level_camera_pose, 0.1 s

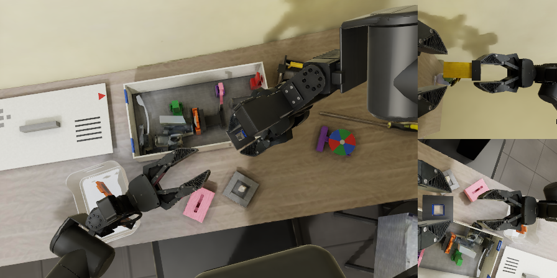R 59 691 122, -43 87 -25, -50 0 87, 41. L -19 757 79, 85 -21 48, 49 0 -87, 48. Camera 990, 0 99 17, 100 0 0
R515673281457587475450500587041 L495689270585479548549500413048

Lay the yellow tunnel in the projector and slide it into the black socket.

R515673281457587476451500587000 L497689271585479548549500413048
